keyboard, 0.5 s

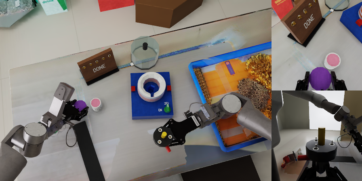R 82 820 145, -89 -1 -45, -45 0 89, 20. L -212 910 289, 36 71 60, 86 -1 -51, 49. Camera 985, 0 93 36, 100 0 0

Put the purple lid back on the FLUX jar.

R> x20 L> d21 f3 s3 x44
